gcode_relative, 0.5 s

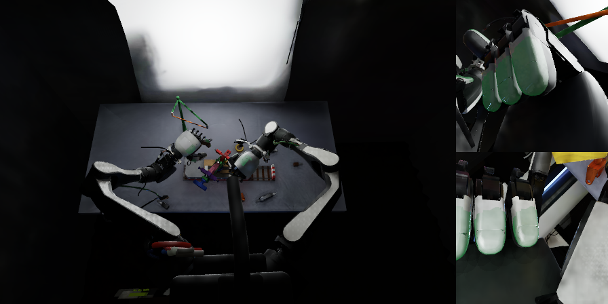R 348 -38 105, -6 13 -99, 81 -57 -13, 54, tips 28 107 70, 34 30 79, 15 70 -3, 30 67 -19, 44 66 -31. L 421 84 150, 21 -66 -72, 65 -45 61, 26, tips 8 -100 86, 7 -49 88, 16 -80 19, 36 -79 13, 54 -79 7. Camera -132 25 1203, 46 -3 -89, -1 -100 2

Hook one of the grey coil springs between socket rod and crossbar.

T1 G91 G1 X32.4 Y-4.7 Z41.0 A-0.4 B3.8 C-8.4 S63.1
T1 M100 (thumb) -0.2 1.1 0.1
T1 M100 (index) -0.1 -1.0 0.2
T2 G91 G1 X0.0 Y0.0 Z0.0 A-0.2 B0.2 C0.1 S32.0
